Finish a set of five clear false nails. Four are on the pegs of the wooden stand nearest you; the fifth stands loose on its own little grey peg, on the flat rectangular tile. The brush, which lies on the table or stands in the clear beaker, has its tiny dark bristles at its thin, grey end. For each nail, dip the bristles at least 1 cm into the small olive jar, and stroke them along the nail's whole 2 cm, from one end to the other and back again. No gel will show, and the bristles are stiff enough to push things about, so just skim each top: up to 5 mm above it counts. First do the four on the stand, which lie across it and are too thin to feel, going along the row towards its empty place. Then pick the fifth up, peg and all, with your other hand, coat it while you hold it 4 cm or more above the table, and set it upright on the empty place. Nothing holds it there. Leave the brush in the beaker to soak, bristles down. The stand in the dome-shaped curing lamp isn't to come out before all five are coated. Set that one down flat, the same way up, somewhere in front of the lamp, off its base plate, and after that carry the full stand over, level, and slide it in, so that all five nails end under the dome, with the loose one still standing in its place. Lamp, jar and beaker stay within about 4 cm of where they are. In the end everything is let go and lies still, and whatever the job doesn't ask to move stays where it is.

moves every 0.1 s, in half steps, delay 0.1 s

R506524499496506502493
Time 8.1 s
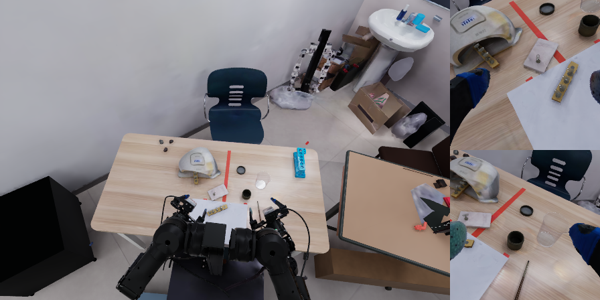C559 R539752338467524591591481538094e557724238 L469767342548544576581512442094e425727255

R512548499492512505493
R516570496486514505483
R516574494486516505486
R514572495486516505492
R514572495487514507485
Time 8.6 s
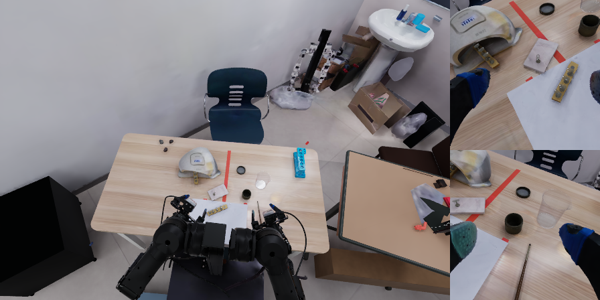C559 R542767337476532592595488529074e554727240 L469767342548544576581512442094e425727255

R516574496486514505486
R516576494484516506492
R514576495485516508485
R514576495485516508486
R514576495484516506492
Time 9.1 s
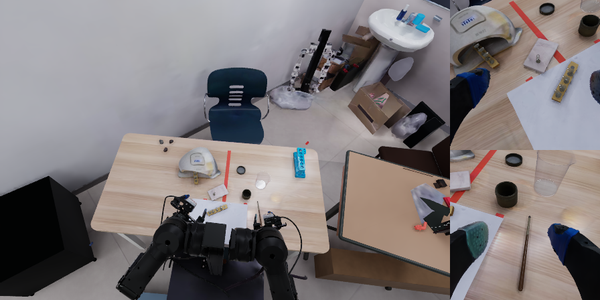C559 R547785336486542590598495518048e551734243 L469767342548544576581512442094e425727255

R512572495488512505489
R510562495490510505490
R506552495492508503494
R502540498494506503500
R502532498494504503500
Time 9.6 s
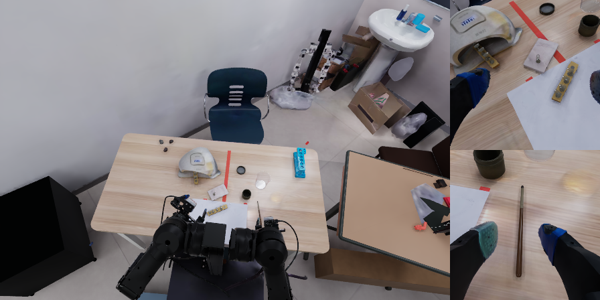C559 R549799335492549587600498510037e548739247 L469767342548544576581512442094e425727255

R502518498
R498514498
R496516500
R496518500
R498518500
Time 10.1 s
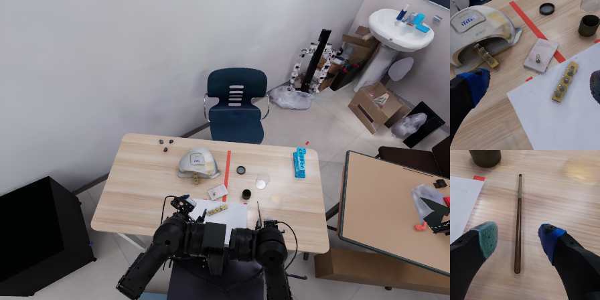C559 R550803335493551586600499509037e548740249 L469767342548544576581512442094e425727255

R498518498
R496518498
R496514500
R496506500
hold
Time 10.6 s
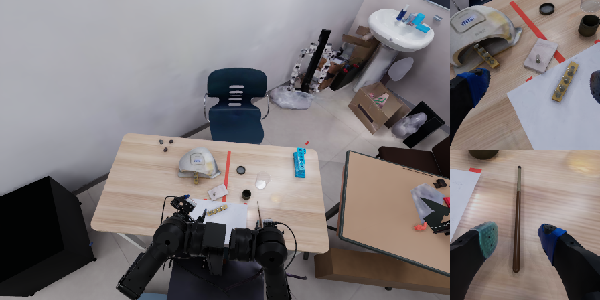C559 R550806335493551586600498509037e547742251 L469767342548544576581512442094e425727255

hold
hold
hold
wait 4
R500512500
R498522500
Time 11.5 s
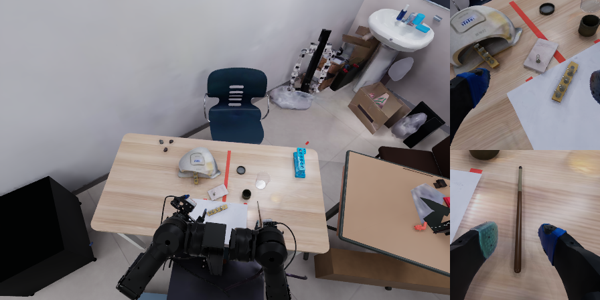C559 R549807335493550586600499509037e547742251 L469767342548544576581512442094e425727255

R498524500498500502500
R498520500
R500516500
R500516500
R500510500
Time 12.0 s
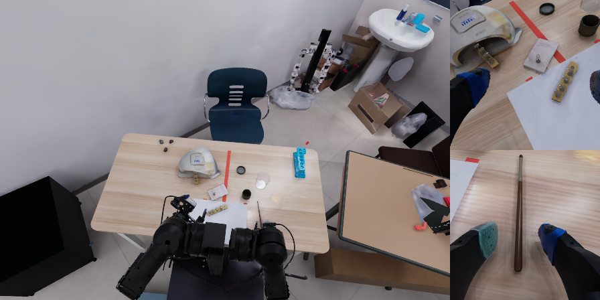C559 R549812334493551586600500509037e547744254 L469767342548544576581512442094e425727255

R500510500
R500512500
R500510500
R500504502500500500464
R498502502500500500464
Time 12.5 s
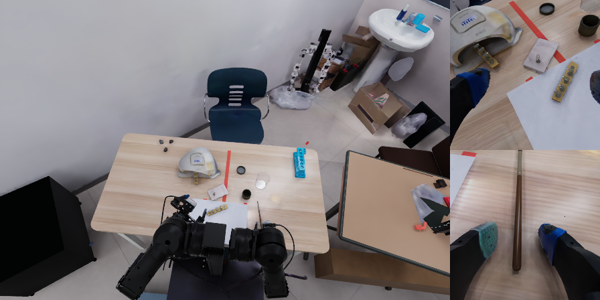C559 R549813335493550586600500508022e546745256 L469767342548544576581512442094e425727255

R498502500500500500478
R500502498500500500495
R500502498500500500495
R500502498498500500495
hold
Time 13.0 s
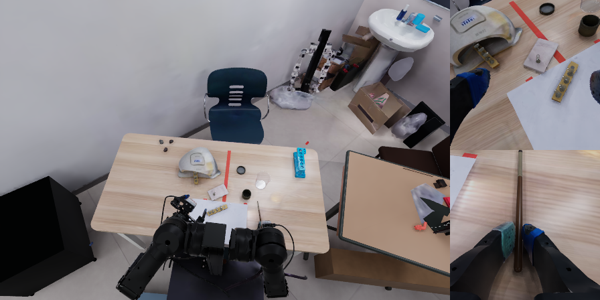C559 R549813335493549587600500508006e546745256 L469767342548544576581512442094e425727255

hold
hold
hold
hold
hold
R508474495500502498495
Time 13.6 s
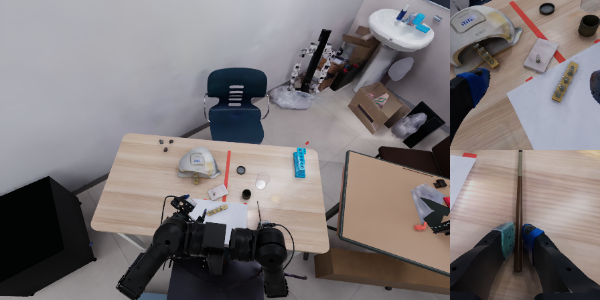C559 R549813335493550586600500508006e547744254 L469767342548544576581512442094e425727255

R515448488500504496495
R508418497494496499495
R501402512488488499496
R497410534486480497495
R497432547480478496495
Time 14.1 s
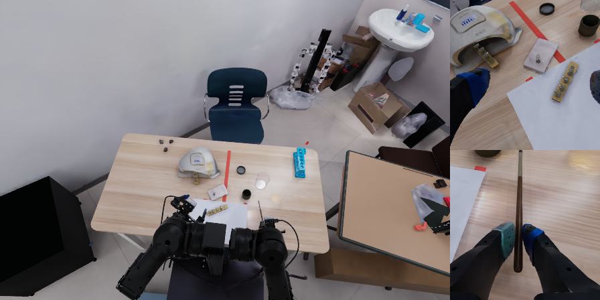C559 R549799334488562578599501514006e551739249 L469767342548544576581512442094e425727255

R499448546476478496495
R499446548478478496495
R498452542476478496495
R496454541474478497495
R498458540474478497495
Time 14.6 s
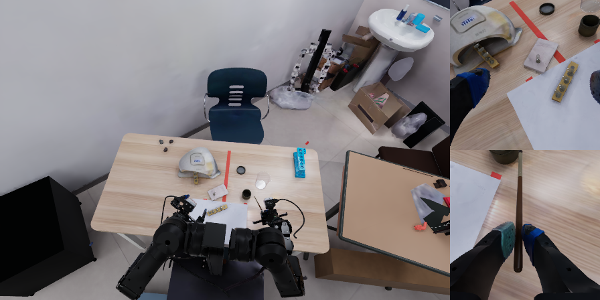C559 R548790342477582553595507531006e561740261 L469767342548544576581512442094e425727255

R502462540472478497495
R508464539472480497495
R508462539472482497495
R506462540472482497495
R508462541470484497496e534460603
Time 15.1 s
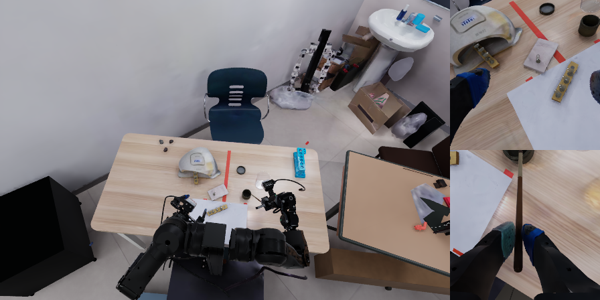C559 R547781350470593522588517545006e569738285 L469767342548544576581512442094e425727255

R508464541470484497495e552424603
R514464539469484493495
R508480537473486493495
R500492538480488496495
R493498531484490498496
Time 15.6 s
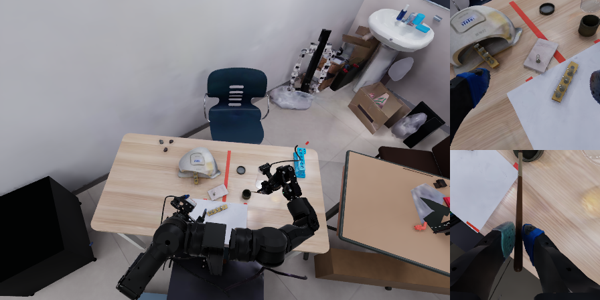C559 R546774358470595493580529553006e575725307 L469767342548544576581512442094e425727255

R492508519492496499496
R497514512
R495516509
R493514507
R492514505
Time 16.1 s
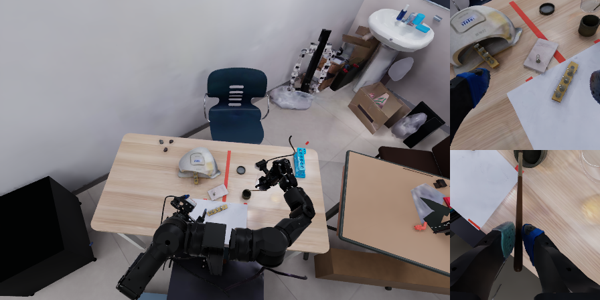C559 R544776361471595489579530554006e572721314 L469767342548544576581512442094e425727255

R492516505
R492516505
R494510505
R498504504
hold
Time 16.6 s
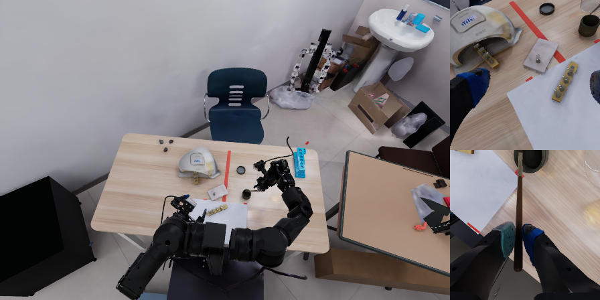C559 R543778362471595489579530553006e570722315 L469767342548544576581512442094e425727255

hold
hold
R500522502
R500542500
R500552496
R498548498
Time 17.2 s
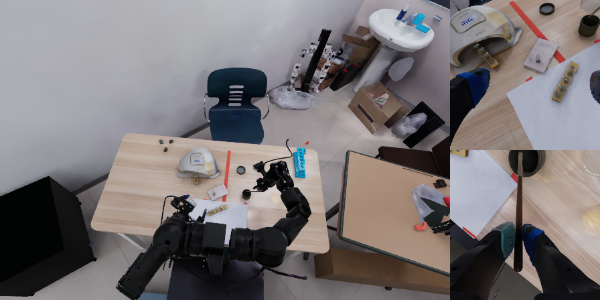C559 R543784362471595490579530554006e569724315 L469767342548544576581512442094e425727255

R498530500
R500518498
R502474504502504500495
R505438508
R492422505
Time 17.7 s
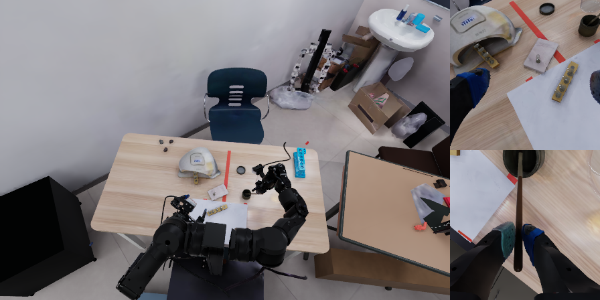C559 R543784361472595488580530552006e568725316 L469767342548544576581512442094e425727255

R480422500502502502495
R454458486499498506495
R438490486497500508495
R428506481495500507495
R440506484497498506495
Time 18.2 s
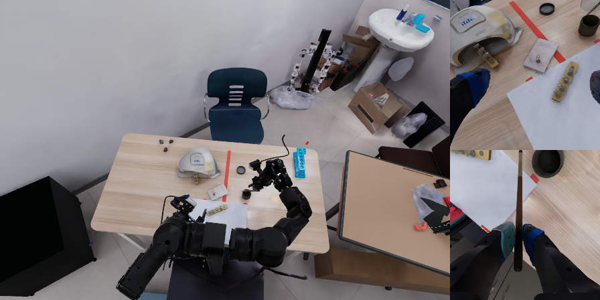C559 R533775359468594486580534550006e569723316 L469767342548544576581512442094e425727255

R442506484499498506495
R436508482496500504495
R423508477494498505495
R444504483
R450504485496500504495
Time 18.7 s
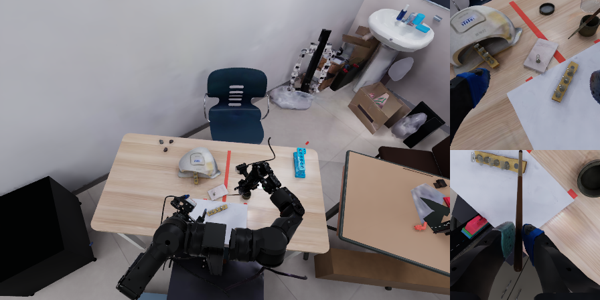C559 R517777355465592483577539550006e563727317 L469767342548544576581512442094e425727255

R438506482495502507496
R423506477495500507495
R450504483
R454510484496500504495
R446516481494504505495
